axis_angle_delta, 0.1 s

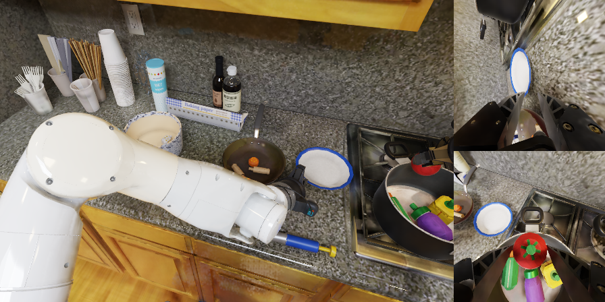R 605 -405 193, 48 15 -86, 29 -96 0, 58. L 565 -122 65, 72 -38 -58, -54 23 -81, 25. Camera 87 -15 668, 68 15 -72, 21 -98 0

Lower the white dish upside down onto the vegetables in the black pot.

right position: 0.1 -1.1 -0.5; rotation: -0.52 0.47 -0.71 0.6; gripper: 1.8
left position: 0.3 -0.8 -0.3; rotation: 0.52 -0.66 -0.55 0.8; gripper: 2.4
